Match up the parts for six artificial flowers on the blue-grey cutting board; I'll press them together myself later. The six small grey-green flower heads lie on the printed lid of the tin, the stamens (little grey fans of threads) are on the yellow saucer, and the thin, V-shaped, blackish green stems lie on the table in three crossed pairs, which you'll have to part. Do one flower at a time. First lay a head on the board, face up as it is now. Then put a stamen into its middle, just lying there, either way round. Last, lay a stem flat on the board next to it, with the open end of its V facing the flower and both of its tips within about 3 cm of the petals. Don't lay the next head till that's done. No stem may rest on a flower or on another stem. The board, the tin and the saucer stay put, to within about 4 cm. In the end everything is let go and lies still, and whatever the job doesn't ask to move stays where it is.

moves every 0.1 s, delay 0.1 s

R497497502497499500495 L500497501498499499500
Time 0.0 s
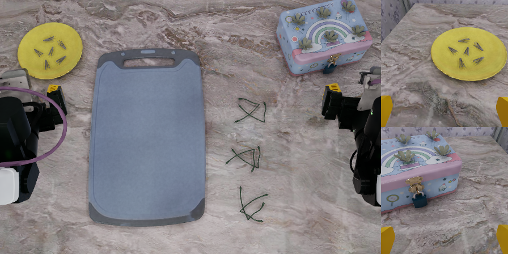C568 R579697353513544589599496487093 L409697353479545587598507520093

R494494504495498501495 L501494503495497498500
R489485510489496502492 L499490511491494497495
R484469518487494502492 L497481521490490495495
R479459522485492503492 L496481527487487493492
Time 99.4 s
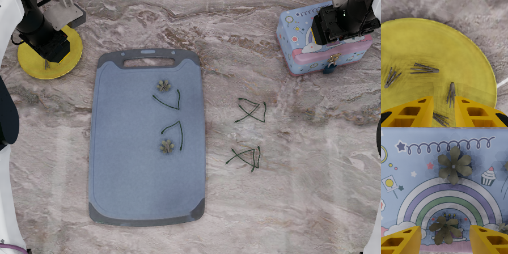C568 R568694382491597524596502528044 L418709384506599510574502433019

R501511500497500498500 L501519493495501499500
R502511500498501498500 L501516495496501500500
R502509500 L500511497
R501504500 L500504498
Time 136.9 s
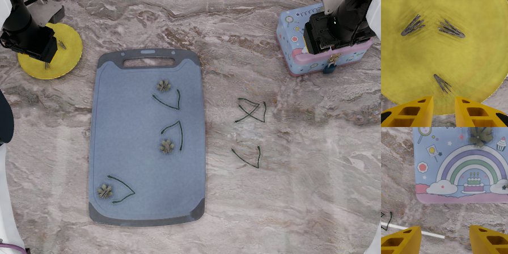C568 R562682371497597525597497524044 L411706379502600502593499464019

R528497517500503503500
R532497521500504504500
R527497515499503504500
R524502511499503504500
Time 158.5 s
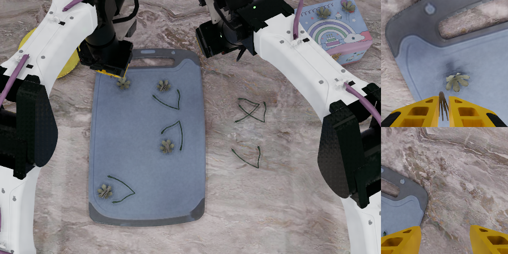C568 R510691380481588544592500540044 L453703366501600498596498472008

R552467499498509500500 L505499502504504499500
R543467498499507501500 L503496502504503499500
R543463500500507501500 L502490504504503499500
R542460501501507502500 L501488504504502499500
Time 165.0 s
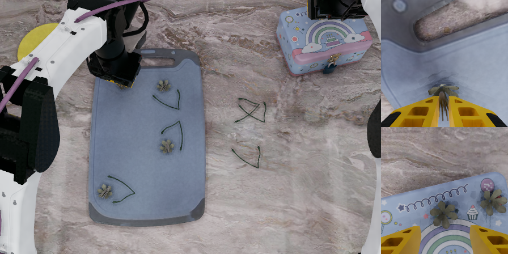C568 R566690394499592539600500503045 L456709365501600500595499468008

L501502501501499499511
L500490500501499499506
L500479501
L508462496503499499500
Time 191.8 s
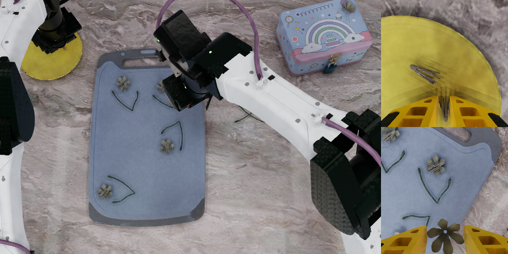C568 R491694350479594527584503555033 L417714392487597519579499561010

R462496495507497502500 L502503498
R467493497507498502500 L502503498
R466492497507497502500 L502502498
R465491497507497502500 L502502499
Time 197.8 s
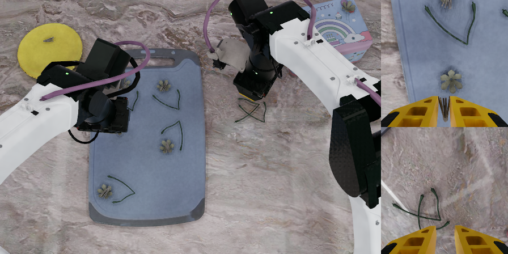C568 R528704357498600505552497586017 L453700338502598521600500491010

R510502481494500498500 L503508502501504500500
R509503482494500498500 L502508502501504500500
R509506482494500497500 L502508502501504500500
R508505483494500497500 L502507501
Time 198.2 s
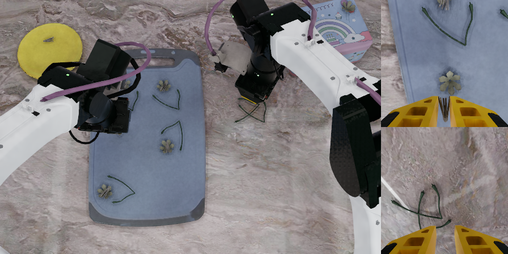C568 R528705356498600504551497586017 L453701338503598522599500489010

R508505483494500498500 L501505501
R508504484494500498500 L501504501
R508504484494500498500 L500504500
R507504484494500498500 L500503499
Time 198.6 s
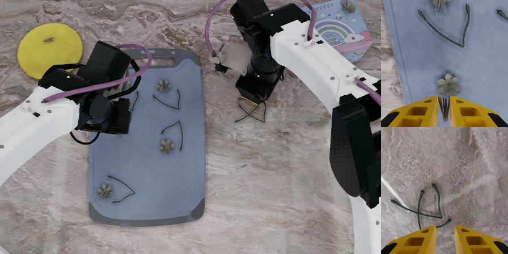C568 R529705356499600504551497586017 L454701339504597523599499486010

R507504484494500498500 L499503499
R506502486495501499500 L499503498
R504499490497501499500 L499503498
R503497493 L499503499
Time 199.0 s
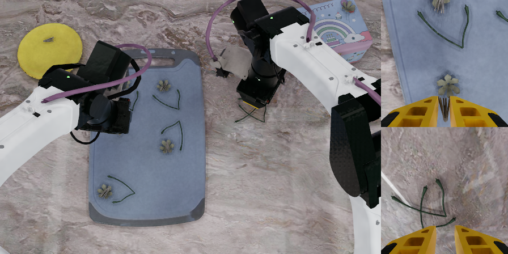C568 R530707353500600501550499586017 L454701339504597523599499486010

R502495495 L499503499
R502494496
R501494496
R501494497
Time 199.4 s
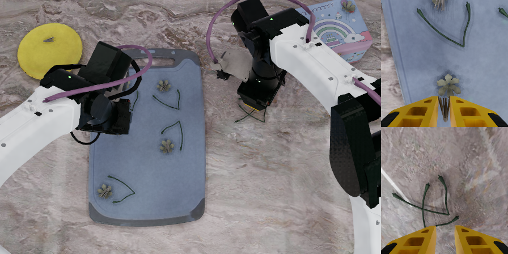C568 R530708352501600499550500586017 L454702339503597523599500486010

R500494499
R500494500
R499495501
R499497501
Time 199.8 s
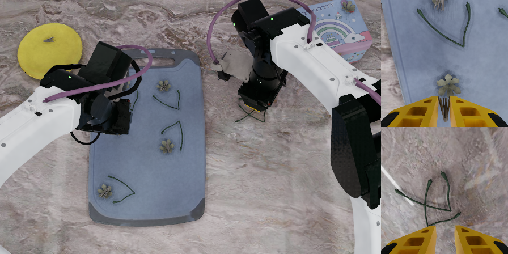C568 R530707352501600499550500586017 L454702339503597523599500486010

hold
hold
hold
R497506504 L502504504501499499500
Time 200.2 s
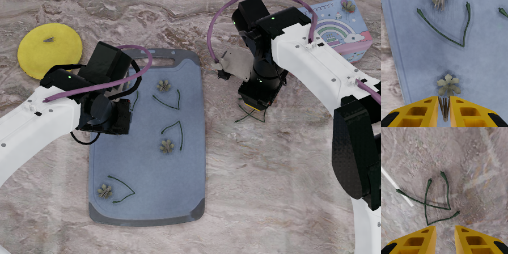C568 R530706352501600500551500586017 L454702339503597523599500486010

R494511507501500501500 L505508507503499498500
R491517511 L505514506502500499500
R488521514502500501500 L505515505
R489522515 L505510505501500499500
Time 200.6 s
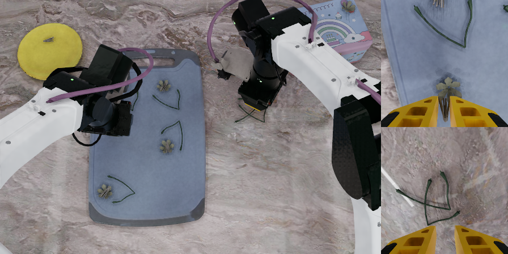C568 R530706352501600500551500586017 L454705339503597522599500486010

R489526515 L504507504
R489527514 L503505504501499499500
R490526513 L502504503
R490526511501499501500 L502503503
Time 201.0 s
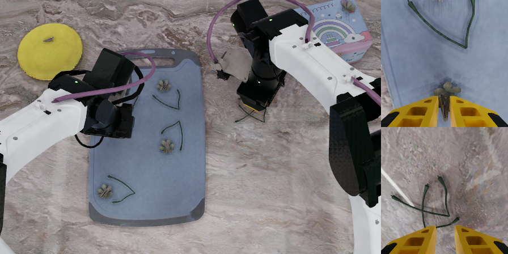C568 R530709353501600500552500585017 L454708339503598522599500486010

R491526509 L502502503
R492528507 L502501503
R493528507 L502501503
R494528505499499499500 L502500502
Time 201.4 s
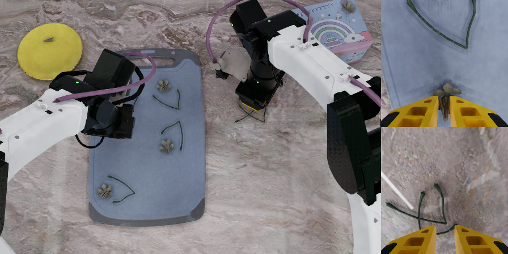C568 R529710354500600501552499585017 L454709339503598521599500486010

R495529502 L502500502
R495528502 L502500502
R494526502 L502500501
R494524503
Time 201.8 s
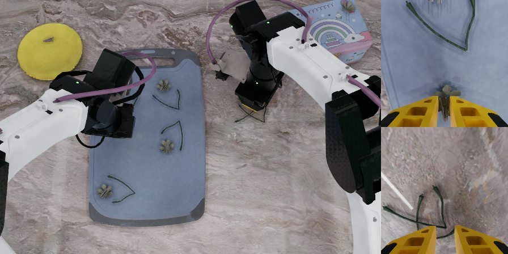C568 R529712354500600500553499585017 L454709339504597522599499486010

R494524503
R494524502
R494524502
R495521501
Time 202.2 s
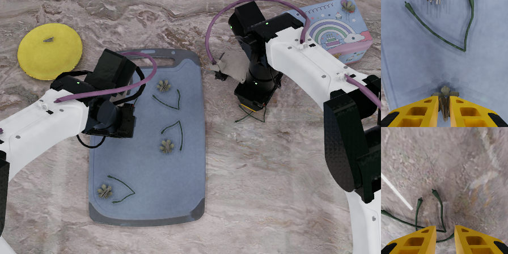C568 R529713354500600500552499585017 L455709339504597522599499487010

R497513501
R499505502
R499505501
R499505501
R499505501
R499505501
R499505501
R499505501
R499505501
R499505501
R499505501
R499505501 L500500500500500501514
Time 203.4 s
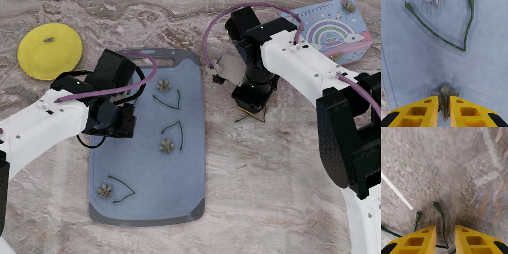C568 R528716354501600499552500586017 L455709339504597522599499487010

R499505501 L500500500500500501509
R499505501 L499491499
R499505501 L498482498
R499505501499500500495 L492469502500498500519
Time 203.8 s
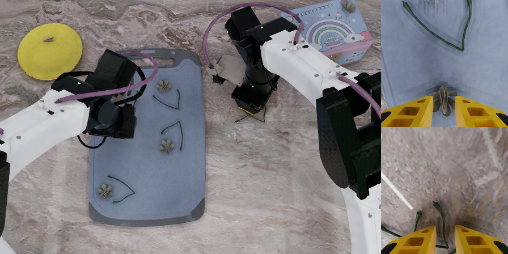C568 R528716354501600499552500586017 L455709339504597522599499487019

R499505501499500500495 L487456508500496500519
R500505502500500500494 L485452511502495499510
R500505503500500500495 L477459518502494500500
R500505503500500500495 L469470522501494500500
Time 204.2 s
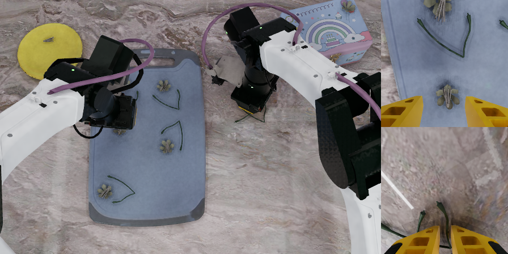C568 R528716354501600499551501586008 L454702342503597523599499490038

R501505503500500500495 L465477527500495501500
R501505502 L474485520
R501505502 L476494520497499501500
R501505502 L475499521496499501500
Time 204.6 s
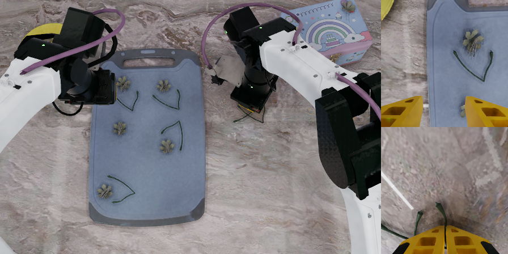C568 R528716354500600499551501586001 L445695351502597526600499498038

R501505502 L470498528497498501500
R501505502500500500506 L473496523
R501505502 L475495523499499501500
R501505502 L475495524498499501500
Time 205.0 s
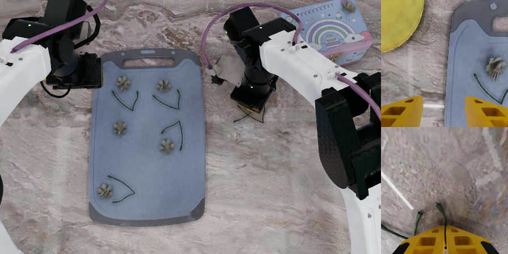C568 R528716354500600499551501586001 L437696360500597525600499503038

R501504502 L470496530498498500500
R500504502 L474497522
R500499502 L473497521498499501500
R500495502 L474497522497499501500
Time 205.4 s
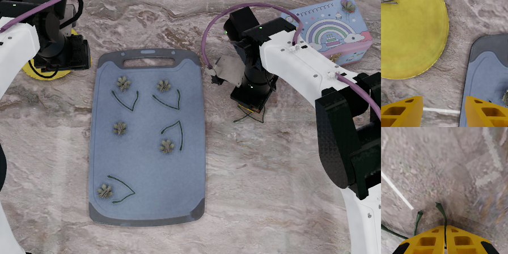C568 R528716354500600499551501586001 L430696369499597525600499508038

R501490502 L471497529497498500500
R501489502 L474499521497498500500
R500478501500502501500 L473500518497498500500
R498466501501503502500 L473501518496498500500
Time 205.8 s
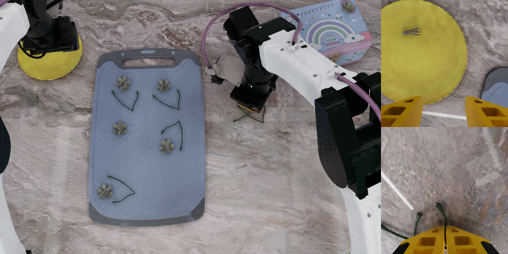C568 R527716354500600499551500586001 L423696380498597526599499512038

R498455500501505502500 L470500526497498500500
R500457497500504501500 L474501519497499500500
R492453491500506502500 L476508512496498500500
R484448486500507502500 L479514509496498500500
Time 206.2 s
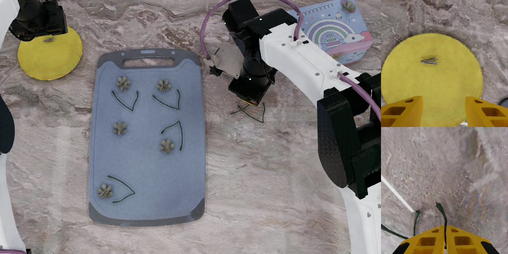C568 R526712357500600501554499584001 L415697389497596527599498516038

R478444484500507503500 L481517513497498500500
R467448481501507504500 L484519509497498500500
R463457478501507505500 L488518503496498500500
R462464475500508505500 L491515499496499500500
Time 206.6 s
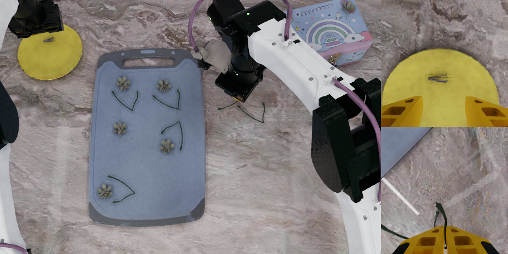C568 R518705355499600502559499581001 L412703394497597525598499519038

R460468476500509505500 L493508500
R459470479501509506500 L493503499
R459474481500510506500 L493499499
R460481480499510505500 L493498499
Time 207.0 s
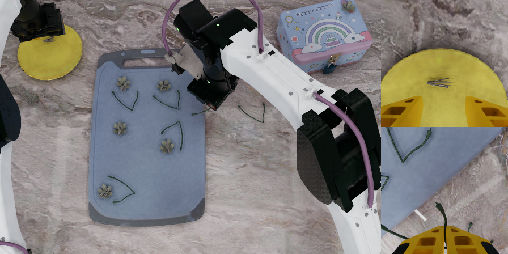C568 R505701350496600505563499577001 L411706394497597523598499519038

R459485480498510504500 L493498499
R461487478498509503500 L493499498
R461487479498509504500 L494500497
R462486479499510504500 L495502497
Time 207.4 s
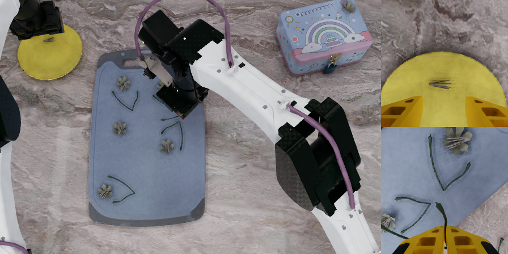C568 R490701346492599507569500573001 L411705394496597523598499519038

R463485481499510503500 L498502498
R477485485499508502500
R482489487499507501500
R488492488498506501500
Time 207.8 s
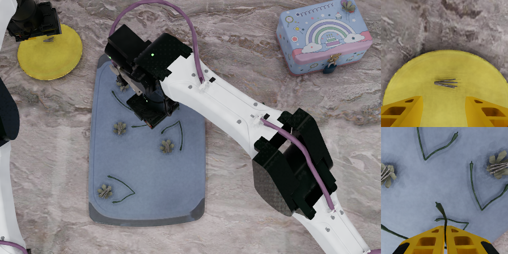C568 R477702342489599508573502568001 L409706394496597522598499520038

R486494490499506502500
R486493489500505502500
R485491490500504502500
R488488494501503502500
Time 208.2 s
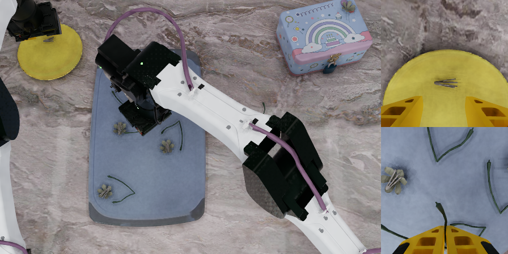C568 R473705339490599507576503564001 L409706393496597522598499520038

R492488497501503502500
R497490498
R497491499
R496493498
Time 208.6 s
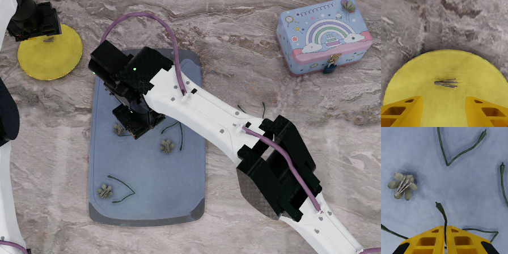C568 R471706338489599507578504563001 L409706393496597522598499520038

R495496498501502501500
R495494499
R495491499
R496488500502500502500
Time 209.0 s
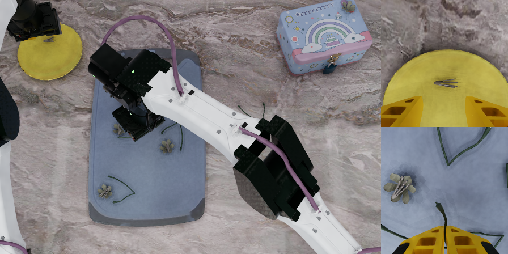C568 R471708338490599506579504561001 L409706393496597522598499520038

R497487500502500502500
R497487500502500502500
R497487500502500502500
R497487500
R497487500
R498487501
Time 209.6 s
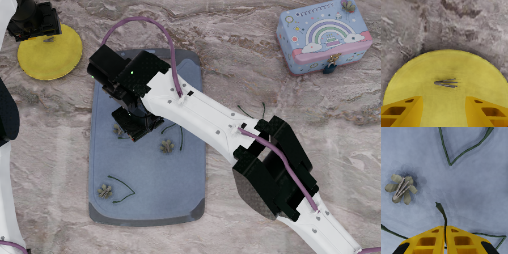C568 R470708337490599506579504561001 L409706393496597522598499520038

R499487502
R499488503
R499488502
R500489502
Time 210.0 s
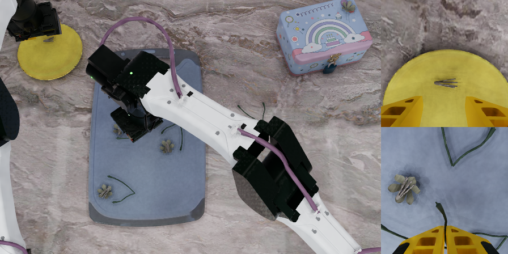C568 R470708337490599507579504561001 L409706393496597522598499520038

R501491501
R501491501
R501492501
R501495501
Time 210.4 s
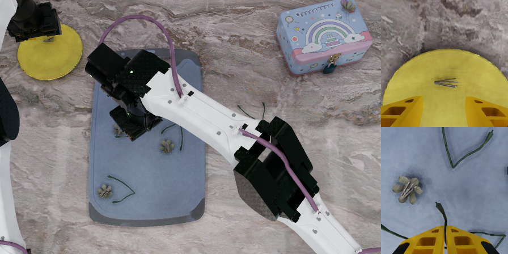C568 R469706338488599508579504561001 L409706393496598522598499520038

R501498500
R502501500
R502502500
R502502500
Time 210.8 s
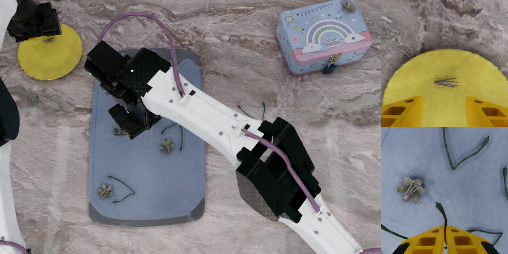C568 R469705338488599509579504561001 L409706393496598522598499520038

R501502500
R501502500
R501502500
R501502500
R501502500
R501502500
R498508502502500501500
R494513505503500503500
R499521501501500501500
R501525499500500501500
R501522499500500500500
R499517500
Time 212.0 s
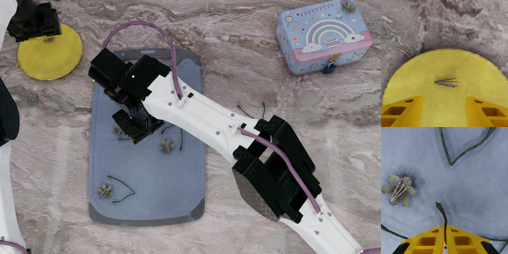C568 R471711337490599507579503561001 L409706393496598522598499520038

R496509503502500503500
R497508502
R497504502
R497502502
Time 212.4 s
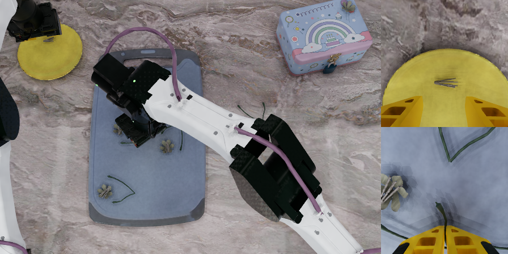C568 R471714337490599507579503561001 L409706393496598522598499520038

R497502502
R498502502
R498501501501500501514
R498501501501500501513
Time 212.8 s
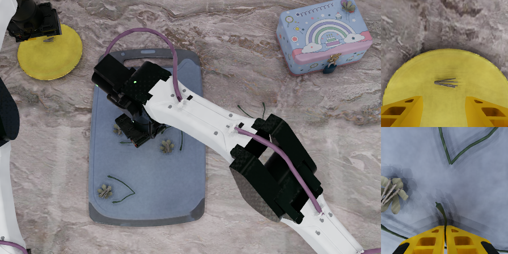C568 R471714337489599508579504561004 L409706393496598522598499520038

R499491500500500501508
R501482499
R508464501501504501500
R515446503502508501500
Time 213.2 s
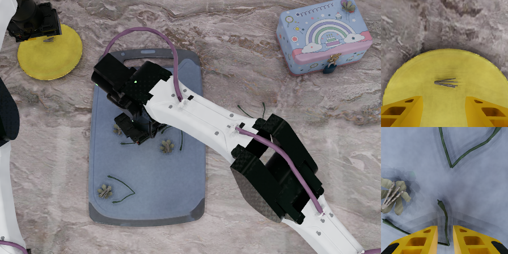C568 R470713337488599509579504561014 L409706393496598522598499520038

R530440511503511501530
R545441519503513501530
R554460524502513499515
R558483523500512496500
